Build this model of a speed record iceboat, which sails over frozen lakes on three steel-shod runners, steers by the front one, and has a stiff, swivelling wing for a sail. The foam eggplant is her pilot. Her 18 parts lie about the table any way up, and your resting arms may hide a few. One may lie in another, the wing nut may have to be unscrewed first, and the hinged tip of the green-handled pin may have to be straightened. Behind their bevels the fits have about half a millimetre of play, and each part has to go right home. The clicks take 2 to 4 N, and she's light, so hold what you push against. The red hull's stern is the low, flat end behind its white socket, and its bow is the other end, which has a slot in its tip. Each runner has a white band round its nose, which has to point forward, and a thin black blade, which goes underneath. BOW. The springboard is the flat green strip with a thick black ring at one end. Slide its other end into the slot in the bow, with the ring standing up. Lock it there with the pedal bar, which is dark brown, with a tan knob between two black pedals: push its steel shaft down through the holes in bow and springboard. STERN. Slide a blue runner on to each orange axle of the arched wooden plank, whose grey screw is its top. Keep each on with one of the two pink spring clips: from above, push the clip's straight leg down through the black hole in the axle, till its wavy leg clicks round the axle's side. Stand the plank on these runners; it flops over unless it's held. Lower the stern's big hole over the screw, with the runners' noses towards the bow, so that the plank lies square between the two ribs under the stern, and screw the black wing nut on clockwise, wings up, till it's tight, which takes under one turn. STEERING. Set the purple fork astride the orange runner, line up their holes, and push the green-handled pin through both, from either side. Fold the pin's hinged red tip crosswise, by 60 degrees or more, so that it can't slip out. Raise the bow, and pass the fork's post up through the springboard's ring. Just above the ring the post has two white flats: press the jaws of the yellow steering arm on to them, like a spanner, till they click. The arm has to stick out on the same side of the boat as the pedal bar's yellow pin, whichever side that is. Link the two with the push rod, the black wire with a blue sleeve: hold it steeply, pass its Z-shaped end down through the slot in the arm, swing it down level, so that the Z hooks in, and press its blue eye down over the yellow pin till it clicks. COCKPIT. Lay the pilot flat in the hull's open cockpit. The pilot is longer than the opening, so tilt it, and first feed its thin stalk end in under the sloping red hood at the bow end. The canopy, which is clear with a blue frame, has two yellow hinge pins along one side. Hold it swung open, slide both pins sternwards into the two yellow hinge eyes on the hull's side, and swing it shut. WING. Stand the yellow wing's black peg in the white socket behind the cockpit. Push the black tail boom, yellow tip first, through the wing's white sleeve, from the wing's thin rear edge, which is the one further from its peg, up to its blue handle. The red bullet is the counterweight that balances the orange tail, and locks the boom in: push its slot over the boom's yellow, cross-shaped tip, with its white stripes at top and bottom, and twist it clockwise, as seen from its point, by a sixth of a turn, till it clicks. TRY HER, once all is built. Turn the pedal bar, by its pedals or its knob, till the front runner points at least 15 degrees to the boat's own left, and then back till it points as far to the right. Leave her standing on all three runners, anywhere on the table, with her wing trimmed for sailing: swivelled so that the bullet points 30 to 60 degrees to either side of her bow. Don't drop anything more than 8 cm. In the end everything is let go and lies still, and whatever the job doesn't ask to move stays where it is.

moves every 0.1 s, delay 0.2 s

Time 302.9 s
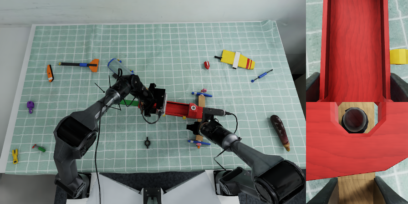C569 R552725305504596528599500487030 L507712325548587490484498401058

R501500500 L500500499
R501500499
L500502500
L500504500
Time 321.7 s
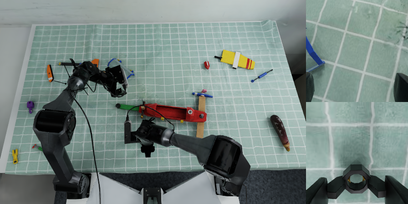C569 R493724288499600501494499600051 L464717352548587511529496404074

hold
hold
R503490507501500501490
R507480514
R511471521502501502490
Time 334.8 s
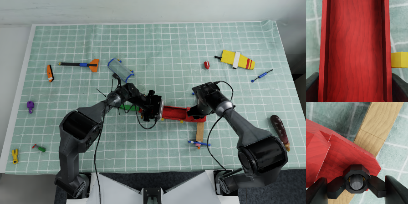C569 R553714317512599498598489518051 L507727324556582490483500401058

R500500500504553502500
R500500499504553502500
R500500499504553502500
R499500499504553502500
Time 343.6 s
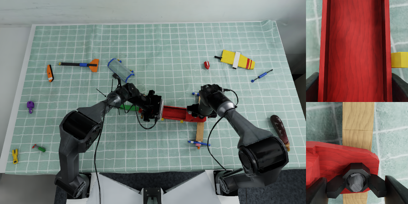C569 R553715317509600498597491478051 L507727324556582490483500401058

R500500498502532500500
R500500498501521500500
R501499499501515500500
R501499499501513500500
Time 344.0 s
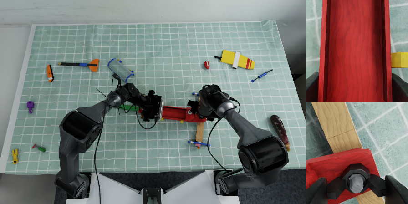C569 R553716317510600499587491451051 L507727324556582490483500401058

R500499499501513501500
R500500499500511501500
R501500499500509500500
R500499499500507500500
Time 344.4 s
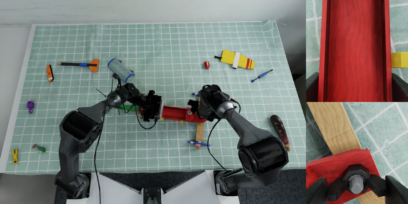C569 R553716317510600499584491447051 L507727324556582490483500402058

R500499499500504500500
hold
R500500499500499500514
R500500499500498500508
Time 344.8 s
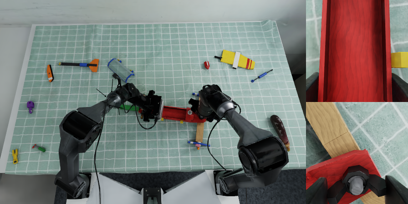C569 R554716317510600499580491440051 L507727324556582490482500402058

R500500500499496500500
R499500501500493500500
R500499501500493500500
R500499501500494500500
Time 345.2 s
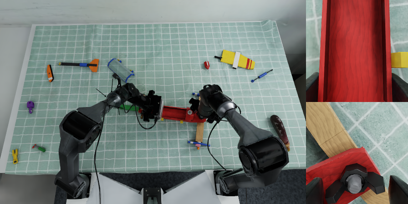C569 R554716316509600498577492437059 L507727324556582490483500402058

R500500500500496500500
R500500500
R499500501
R499500500
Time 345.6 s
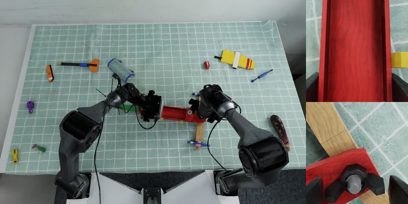C569 R554716316509600498580492440059 L507727324556582490483500402058

hold
L501500501500500500517
L501500501500500500517
L500500501500500500511
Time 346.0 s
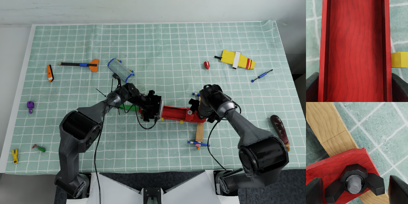C569 R554716316509600498580492440059 L507727324556582490483500402060

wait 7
R501497502 L500497500
R502495503 L501494500
R503487506 L501484500
R505479510 L501476500
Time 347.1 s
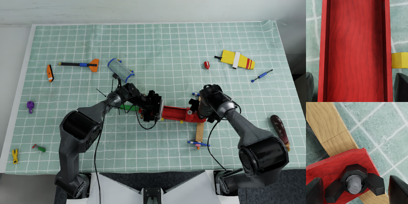C569 R554716316509600498580492441059 L507727324556582490483500402074

R506477510 L500473500
R508479507 L501473500
R506486502 L501481500
R505492500 L501488500
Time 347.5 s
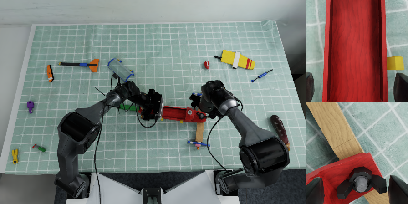C569 R554711320508600500580494441059 L507723324555583489482499402074

R503495498 L500491500
R503496499 L500492500
R503496499 L501493500
R503496499 L501496500
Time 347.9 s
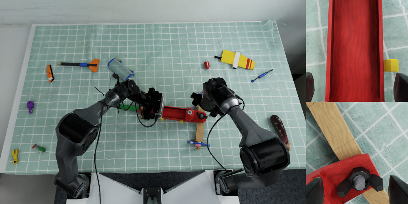C569 R555709321508600500580493441059 L507720324556582489482499402074

R502497499
R501498499
hold
hold
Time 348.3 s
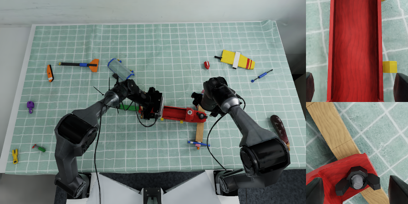C569 R555708320508600499580492441059 L507719324556582489482499402074

hold
hold
L492491506499496501488
L484482512499492501488
L470470520498486502481
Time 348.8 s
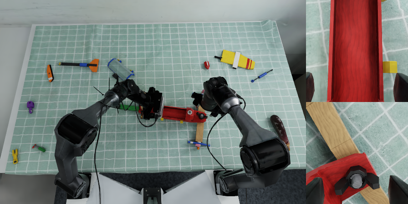C569 R555708320508600498580492441059 L507718324556582490483499401068

L460463526498481503486
L453462527497477504481
L449465526497476504486
L453472521497478504484
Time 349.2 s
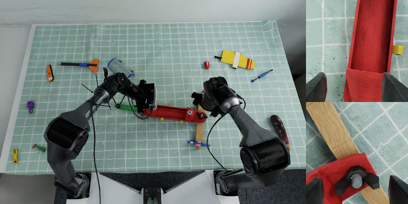C569 R555708320508600499580492441059 L496706332555584499502497400043

L457478517498480503489
L464483513498483503495
L464485512498483502500
L462486511497483502500
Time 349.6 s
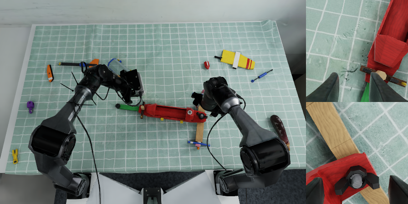C569 R555708320508600499580492441059 L481697338551586510526496403027

L465487510498484502500
L464488509498484502500
L462488509498482502500
L466490508499484501500
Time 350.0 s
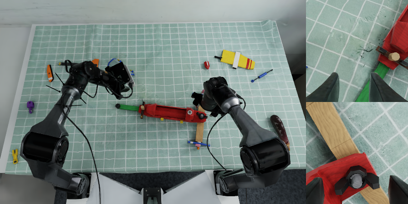C569 R555708320508600499580492441059 L469692341546587516543494410027

L464490507499483501500
L462490506498482501500
L466493504498484501500
L464494502497484501500
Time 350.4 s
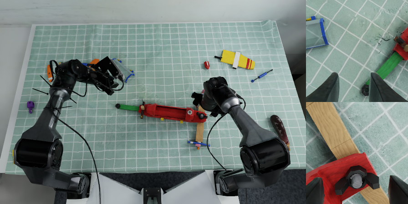C569 R555708320508600499580492441059 L459688343542588523558494419027

L462494501498482501500
L467495501498485501500
L465496500498483501500
L462498497497482501500
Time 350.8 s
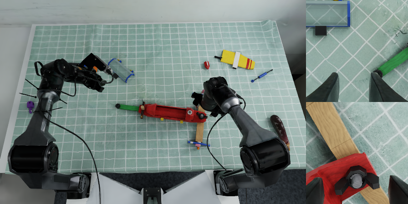C569 R555708320508600499580492441059 L447685343536589528572493431027

L468499497497484501500
L466500495497484500500
L462501493496482500500
L469502494497485500500
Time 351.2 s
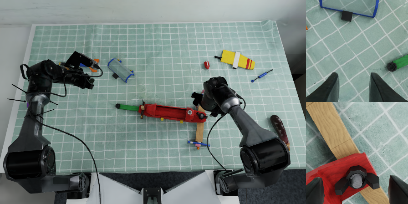C569 R555708320508600499580492441059 L434682343529590533585492448027

L467503492497483500500
L463503490496481500500
L471504492497485500500
L468504490497484500500
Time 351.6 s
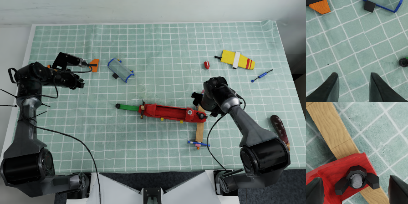C569 R555708320508600499580492441059 L424681341523591535593491463027

L464506487496482500500
L472505489497485499500
L470506487496483499500
L467508485496481499500
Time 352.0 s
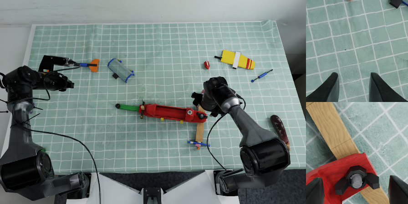C569 R555708320508600499580492441059 L413681338516592536598490482027

L474507487496485499500
L471509485496484499500
L468510482496482499500
L476509485496486499500
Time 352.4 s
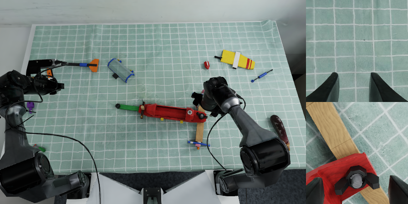C569 R555708320508600499580492441059 L404682334510593536599489501027

L474510482496484499500
L471512479495482498500
L478511483496485498500
L477513480496484498500
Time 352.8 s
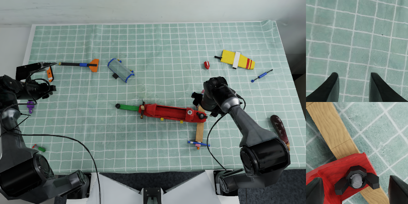C569 R555708320508600499580492441059 L394684327504594533597488522027

L475515476495482498500
L480513481496486499500
L479515479495485498500
L477517475495482498500
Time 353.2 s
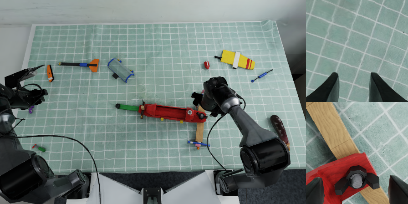C569 R555708320508600499580492441059 L388686321501595530592487538027

L482515480496486498500
L482517477495485498500
L481520474495483497500
L485517479496486498500
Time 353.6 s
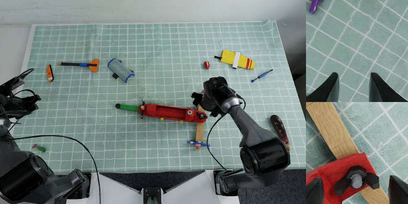C569 R555708320508600499580492441059 L381690313499597524582487555027

L486520477495485497500
L486523473494483497500
L489521478495486497500
L491524475494486496500
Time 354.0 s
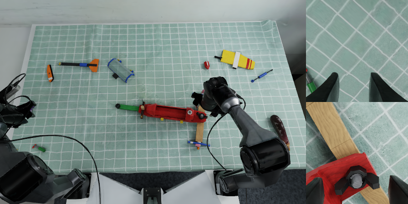C569 R555708320508600499580492441059 L377695305500598518570487570027

L492528472493485495500
L494526476493487495500
L497529474492487494500
L500532472491487493500
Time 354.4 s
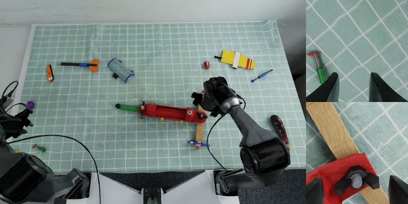C569 R555708320508600499580492441059 L376701296502599512557489581027

L501531474492488494500
L503529477493490494500
L504526480494492495500
L504524483494493495500
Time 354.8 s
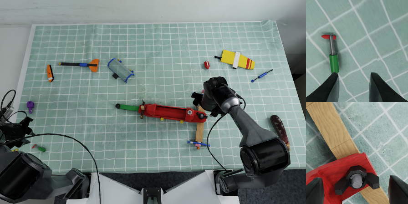C569 R555708320508600499580492441059 L376708289507600505545493589027

L504522486495494496500
L503519488496496496500
L503516490497497497500
L502515493497498498500
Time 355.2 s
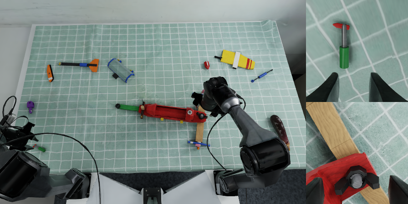C569 R555708320508600499580492441059 L378713284512599501539495592027

L502516495498499498500
L502517495
L502517495
L502515496498500499500
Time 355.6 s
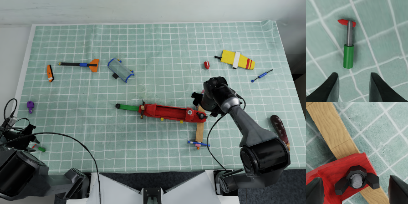C569 R555708320508600499580492441059 L378716283513599500537495593027

L502512497
L502510497
L502509497
L501508497
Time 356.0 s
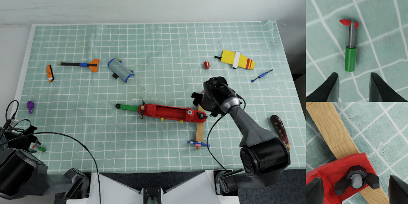C569 R555708320508600499580492441059 L378717282513599500536496593027

L501508497
L501508498
L501507498
L501504499
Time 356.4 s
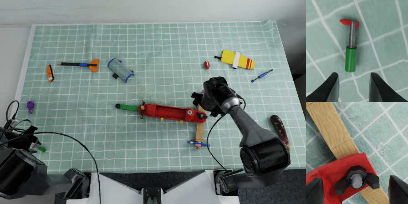C569 R555708320508600499580492441059 L379718282513599499536496593027

hold
hold
hold
hold
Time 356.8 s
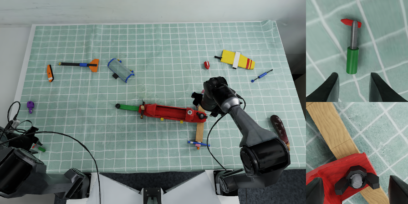C569 R555708320508600499580492441059 L379719282514599498536497593027

L501504499500501500500
L501508499500503499500
L501513498499505499500
L501515498500506499500
L501514499500506500500
L500509500500504500500
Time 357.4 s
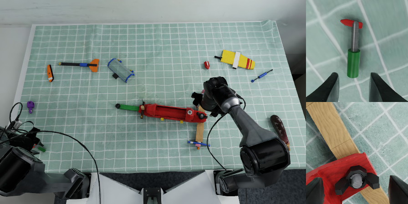C569 R555708320508600499580492441059 L379722281515599497538497592027

L500507500
L501507500
L501508500
L501507500
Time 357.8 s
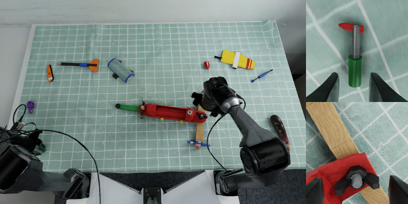C569 R555708320508600499580492441059 L379726280515599497541497591027

L501507501
L501507501
L501504501
L501502501
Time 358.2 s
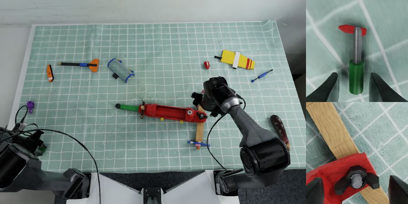C569 R555708320508600499580492441059 L379729280515599496541497591027

hold
hold
hold
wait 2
L501500501500501500474
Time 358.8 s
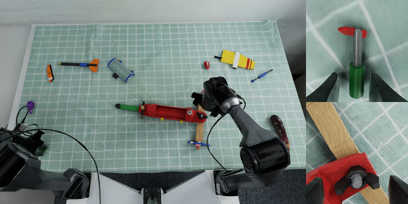C569 R555708320508600499580492441059 L380729280514599496542497591027

L501500501500501500474
L500500500500501500489
L500500500500500500489
L500500500500500500489
